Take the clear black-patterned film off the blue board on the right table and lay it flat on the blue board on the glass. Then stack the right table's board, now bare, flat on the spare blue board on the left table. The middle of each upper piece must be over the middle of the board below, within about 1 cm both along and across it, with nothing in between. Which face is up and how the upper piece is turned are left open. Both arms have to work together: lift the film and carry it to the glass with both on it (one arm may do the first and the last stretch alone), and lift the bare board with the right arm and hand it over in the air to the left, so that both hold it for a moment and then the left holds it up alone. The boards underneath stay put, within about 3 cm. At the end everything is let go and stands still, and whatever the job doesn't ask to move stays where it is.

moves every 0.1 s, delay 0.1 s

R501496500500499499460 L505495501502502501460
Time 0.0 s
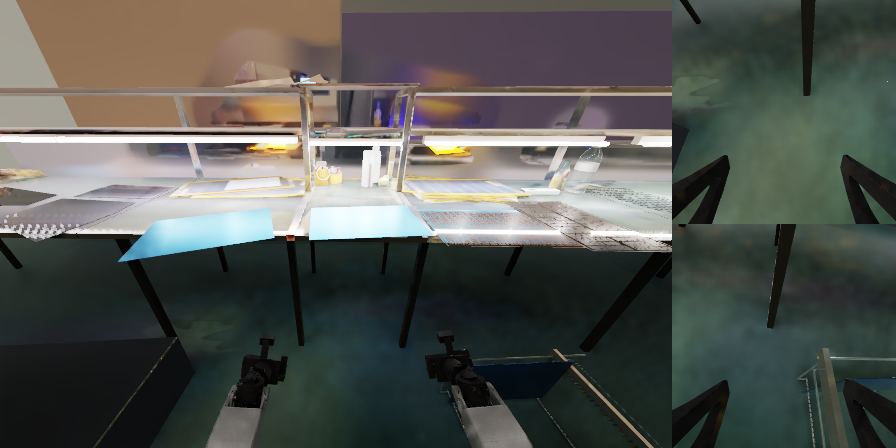C526 R595679365511560579598482499089e584652214 L446684366493562578599513499089e453652215 E500527

R501495499500499497460 L508490501503503503460
R502487499502498495466 L518481501506507505466
R503482498502497493486 L524472502510510507486
R503476497503496490500 L530465502512514509500
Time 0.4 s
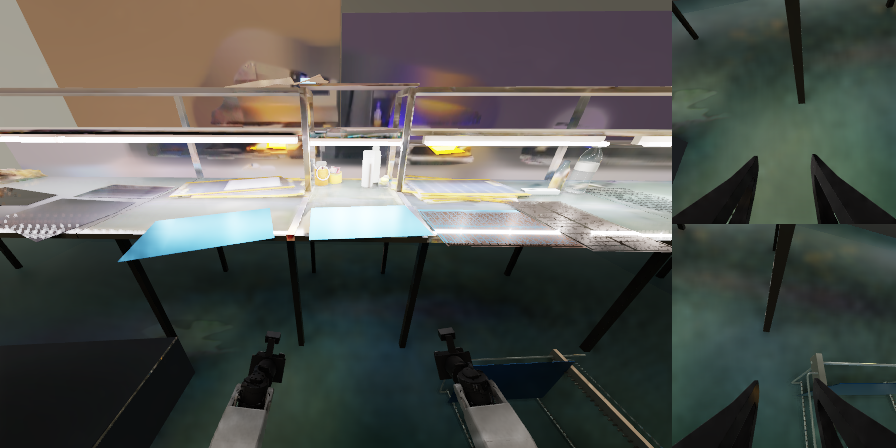C526 R596673366513557581597477501040e587651213 L454677368498555583598517491040e450652214 E500527

R505471497503496488500 L533462501513515510500
R506465497504495486500 L534458502515516510500
R507461497504494485500 L535457503515516510500
R508460497505494484500 L536457503515516510500
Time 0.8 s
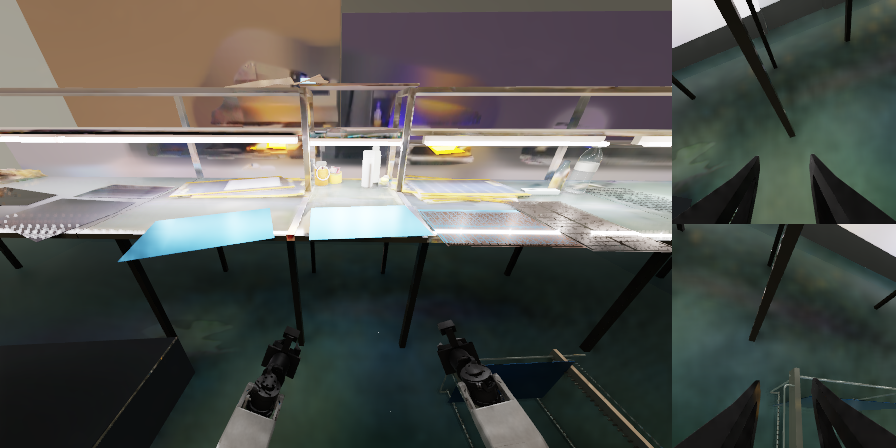C526 R597658365517550585591459506040e597649212 L470662368513538591591533474040e442650213 E500527

R508460497505495484500 L536456505515515510500
R506461496504494484500 L536453506516515510500
R506461497504494485500 L537452506516516510500
R508460498505494484500e531487502 L537453506516516510500
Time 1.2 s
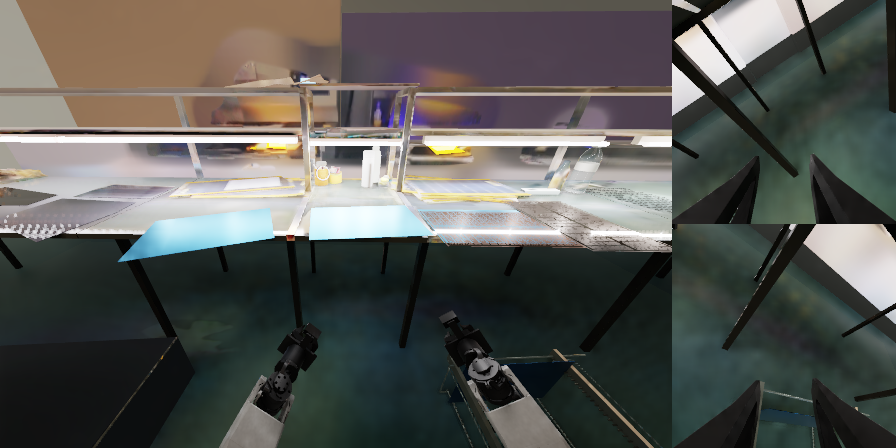C526 R599641364519540590579440510040e611645212 L487646369531522593578550462040e434648218 E500527

R508459498505494484500e529487502 L536454506516515510500
R505459498505494485500 L537453506516515510500
R505459498505494485500 L538452506516516510500
R507458499505494484500 L538452506516516510500
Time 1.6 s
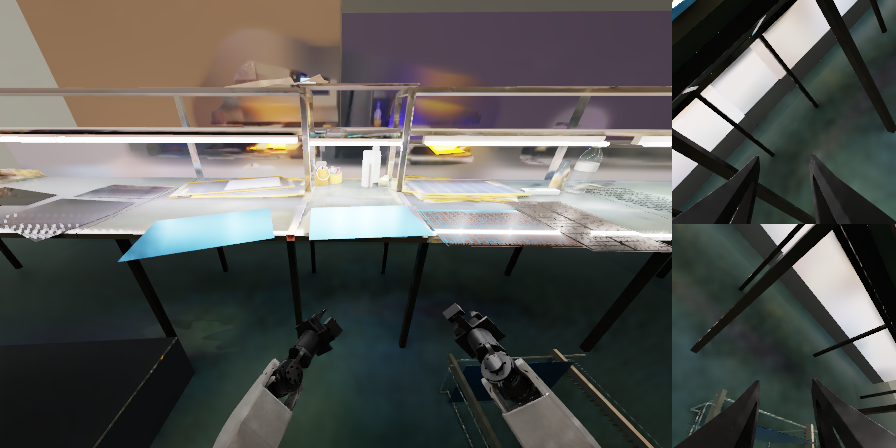C526 R601625363519529594564424511040e624638213 L504630370550508586560568458040e428645229 E500527

R507457499505494484500 L537451507516516510500
R507457499505494484500e530479507 L537452507516516509500
R506457499505494484500e527480506 L537453507516515509500
R505458499505494485500 L537455507516515509500
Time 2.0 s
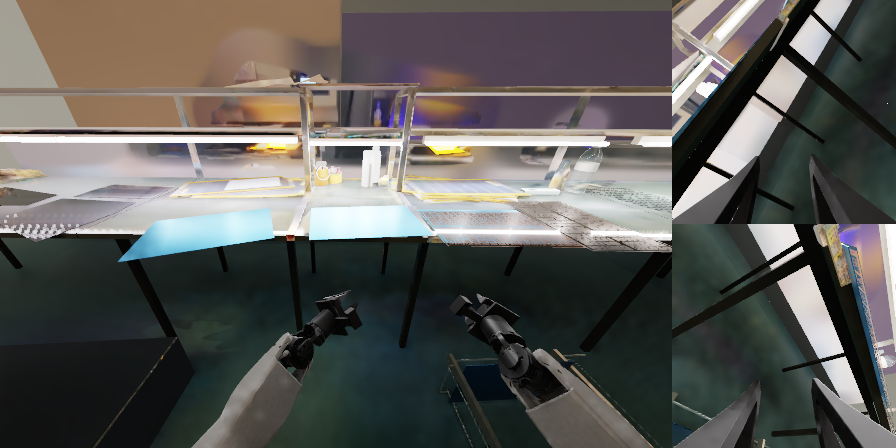C526 R604608362516519597544411510040e638629215 L520612371569499572541583462040e425641244 E500527

R505458499505494485500 L539454506516516509500
R507456500505494484500 L538453507516515509500
R507456500505494484500e525475505 L537453507516514509500
R504474500504497490500e509491502 L524467505510509505500
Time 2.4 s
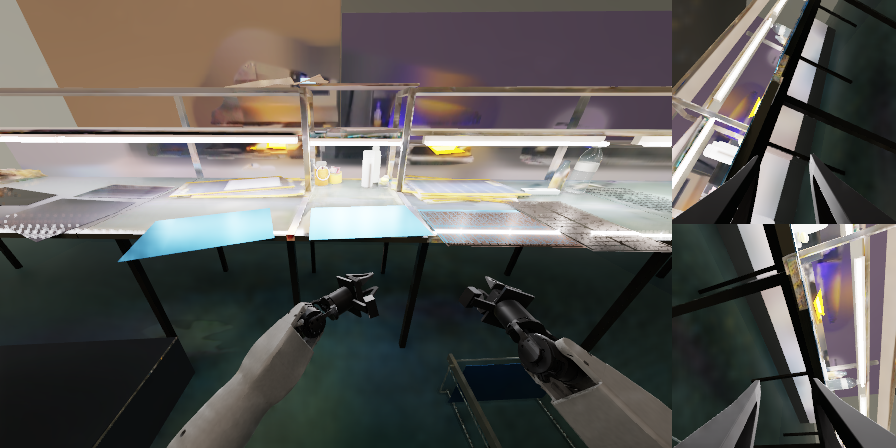C526 R605590362510510599522403508040e648620217 L536597372584496554522594473040e427635260 E500527

R503478499504498493500 L523468504510509504500
R498494499500498496500 L516482502507507503500
R501484499501497493500 L523478504508509506500
R503487500501498495500e504495500 L518478502507507504500
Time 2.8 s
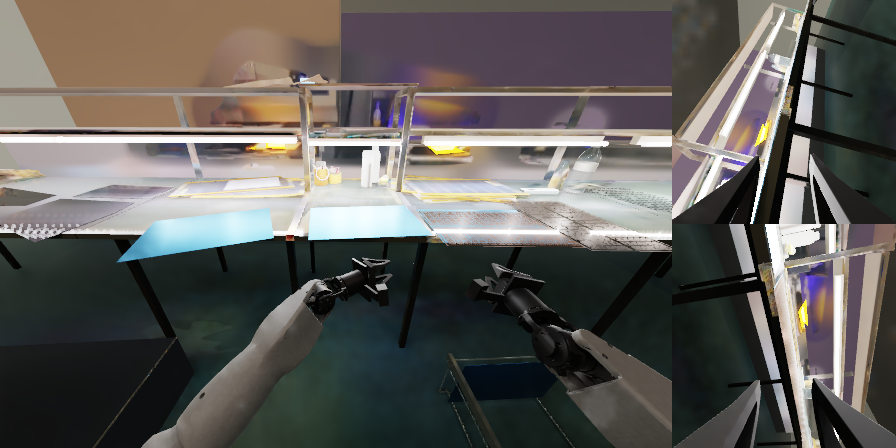C526 R605583361508506600515401504040e652615218 L544589373590496543513597481040e430629272 E500527

R504483500502498493500e505494500 L523470504510508505500
R503482499503497493500 L529465502512511505500
R500484499502496493500 L529470503510511506500
R503484499502498493500 L524467504509509504500
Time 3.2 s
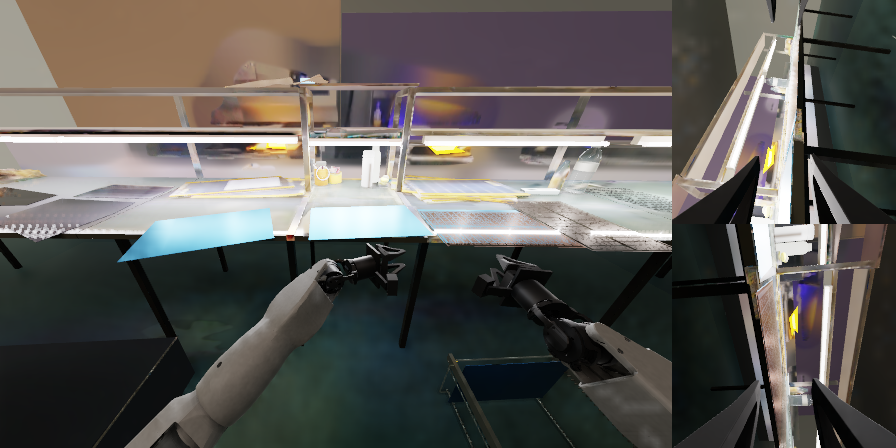C526 R606575361504501600505400501040e655612218 L555580373596500529503600492040e434622282 E500527

R503491500501499495500 L515477503507506502500
R501495500500499497500 L510486503505503501500
L506495500
L503501499
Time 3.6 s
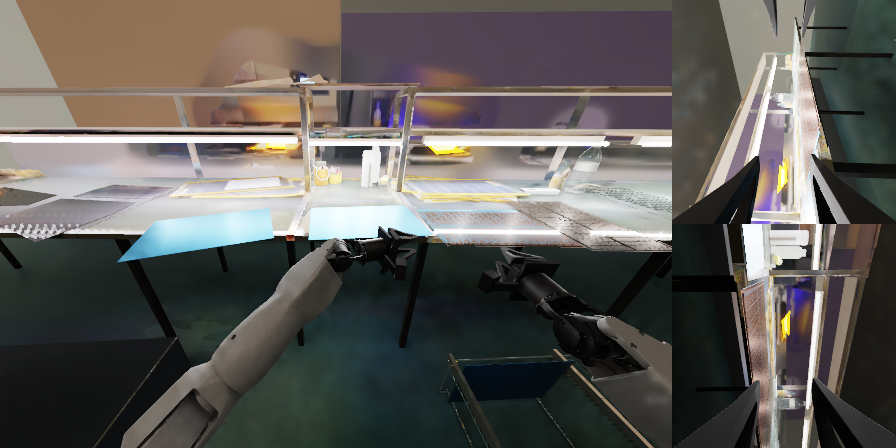C526 R607571361503499600500400499040e658608218 L559572374597500523500600500040e438617289 E500527

hold
R501502501
R501502501
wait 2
B503496501
B506493501
B509489500
B512486500
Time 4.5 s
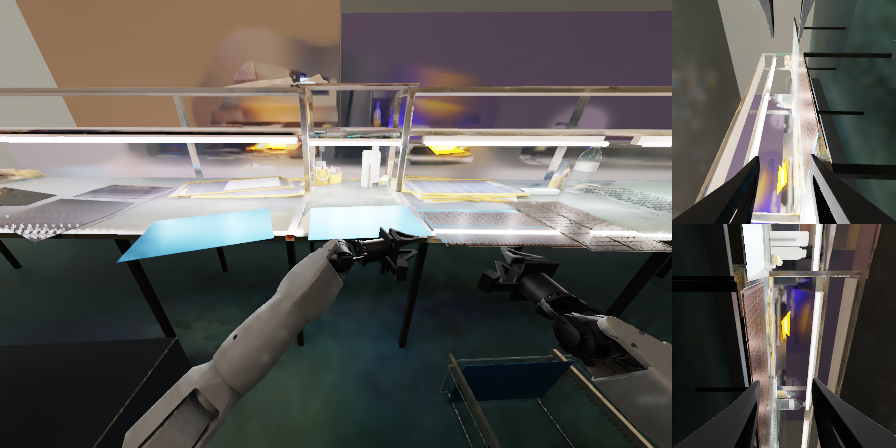C526 R608571361503499600500400499040e658608219 L560572375597500523500600500040e439617290 E500527

B513485500
B513485500
B513485500
B513485500
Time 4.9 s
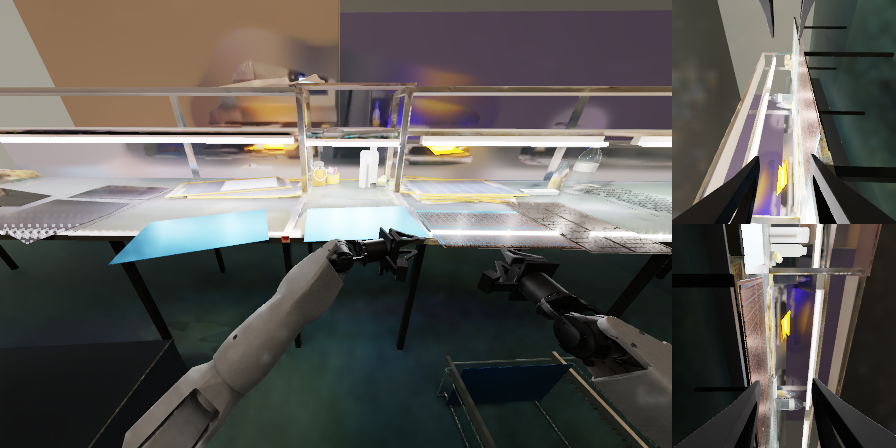C527 R606577363502499600500400499040e658613221 L558578376597500524500600500040e438622290 E500527

B513484500
B513484500
B513484500
B513485500
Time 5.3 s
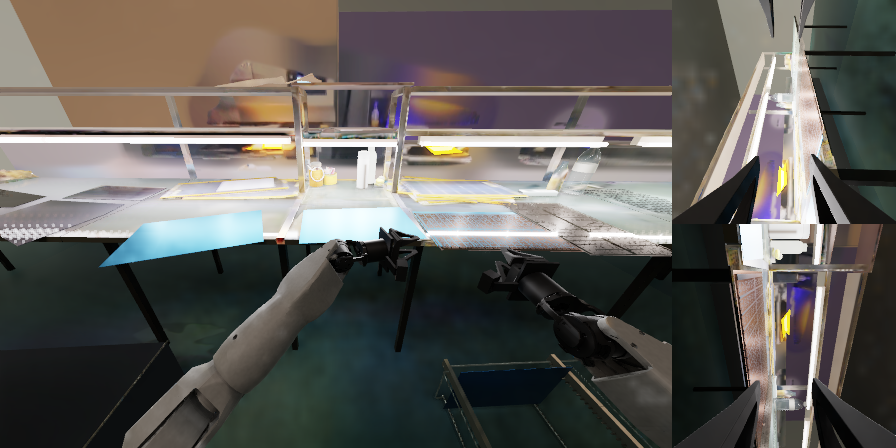C527 R605579363502499600500400499040e657615221 L558580376597500524500600500040e438624290 E500527

B513485500
B513485500
B513485500
B513485500
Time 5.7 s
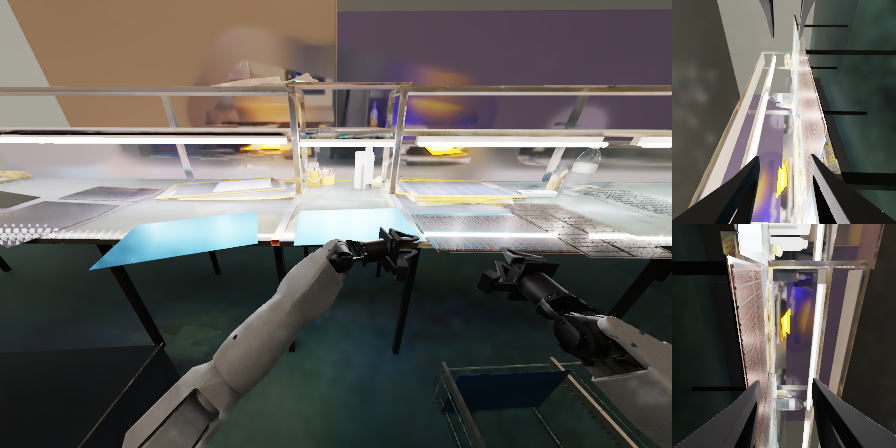C527 R604577364501499600500400499040e657614222 L556578376597500525500600500040e436623289 E500527

B513485500
B513484500
B513484500
B514484500
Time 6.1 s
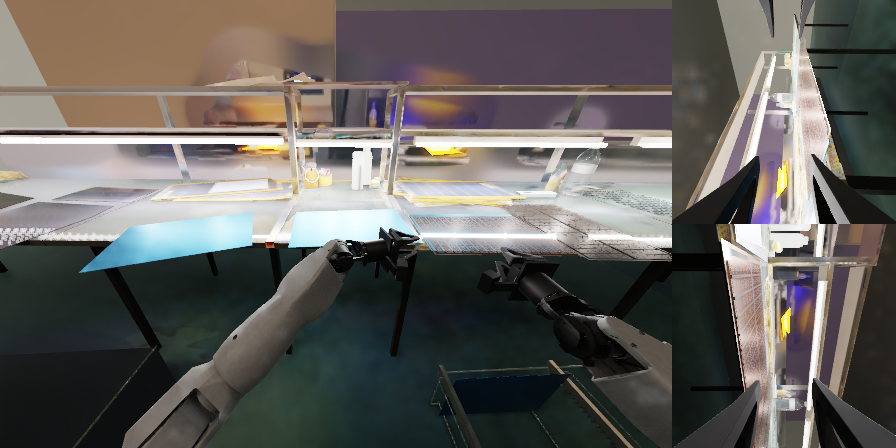C527 R605580362501499600500400499040e658617220 L557581374597500524500600500040e438626288 E500527

B514484500
B514485500
B513485500
B513485500
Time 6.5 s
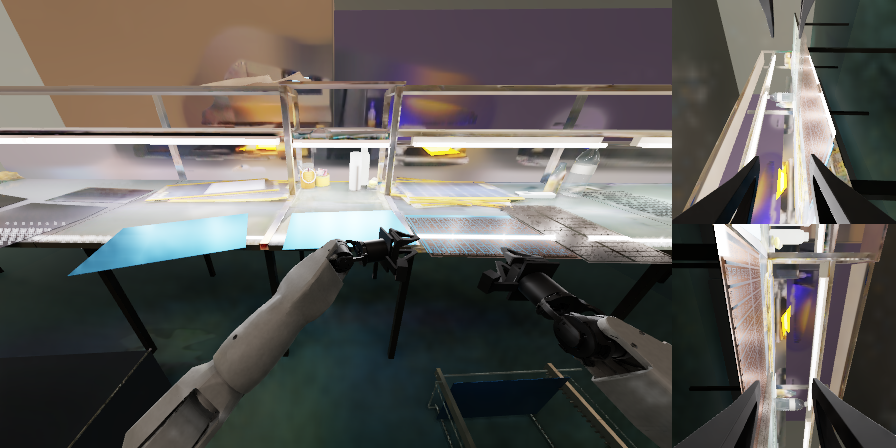C527 R603581360501499600500400499040e656617218 L556582372597500525500600500040e436626285 E500527

B513485500
B513485500
B510488500
B507492500
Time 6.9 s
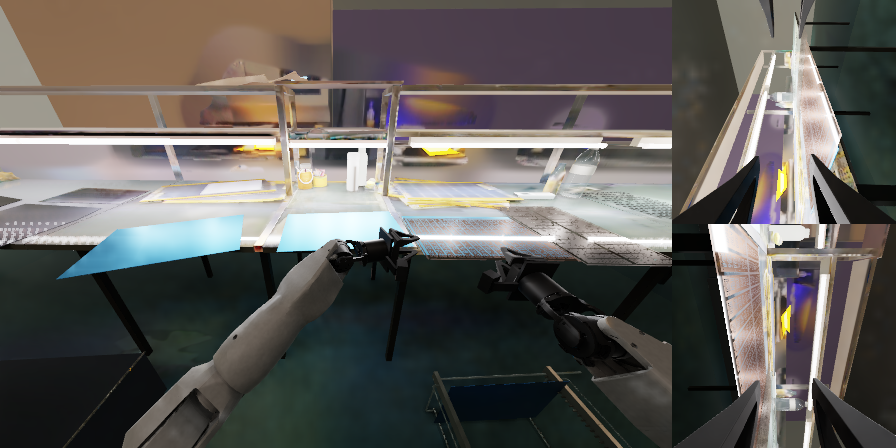C527 R604578363502499600500400499040e655614220 L557579376597500523500600500040e435624290 E500527

B504496500
hold
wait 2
R500506504 L503508502
R500513509 L506515503
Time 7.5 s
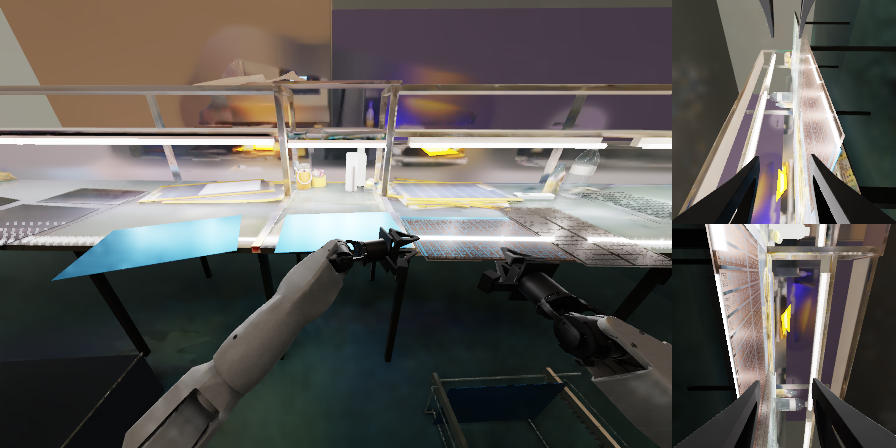C527 R601578364501499600500400499040e653615222 L553578376597499525501600501040e434624289 E500527

R500524518 L514529505499500501500
R500529524 L520540506
R501527528 L527535508
R502521530 L532526508
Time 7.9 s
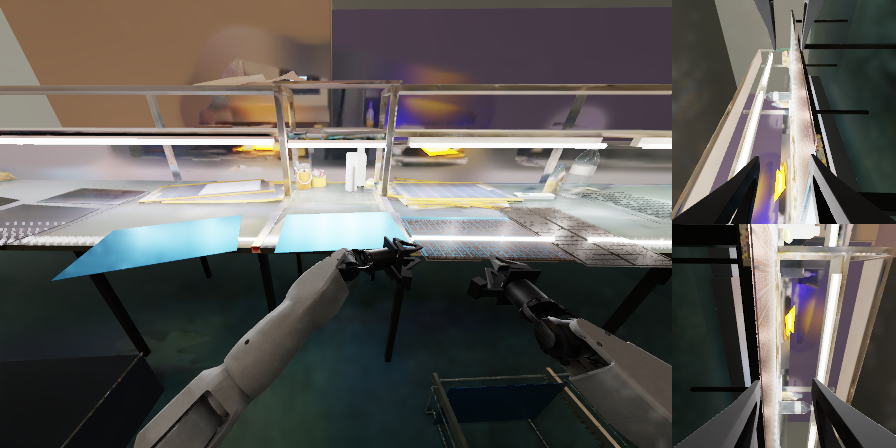C527 R601589371501501600499400501040e651618225 L559589379597500525500600500040e438625289 E500527

R502509526 L529510506
R502502521 L524500504
R500498515 L517496504
R500497513 L512497505
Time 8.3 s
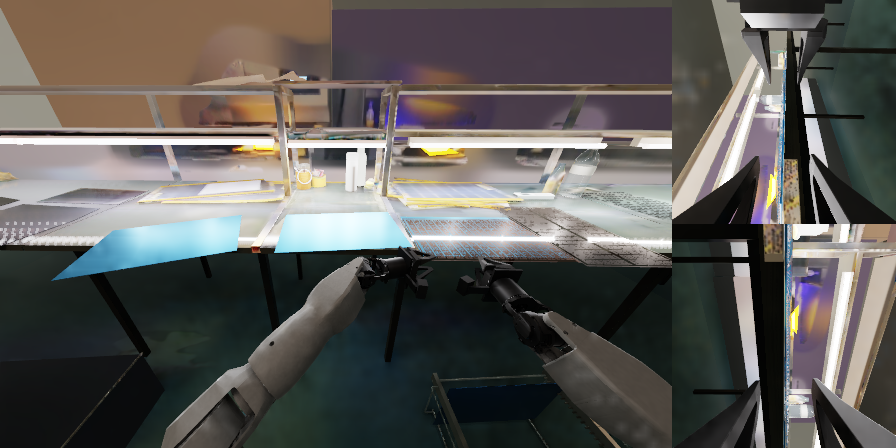C527 R601594380501500600500400500040e646622231 L570595380597500524500600499040e447626289 E500527

R500498508 L506500503
R499498504 L502500502
R499498501
R499498500
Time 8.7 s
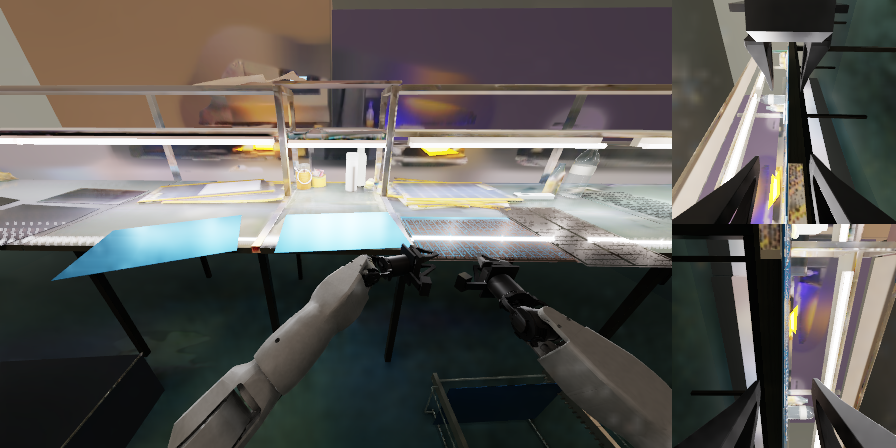C527 R602594382502500600500400500040e645622233 L571594381597500524500600499040e449626290 E500527

R499498500
R499498501
hold
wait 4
R500500500500500500460 L500500500499500500460
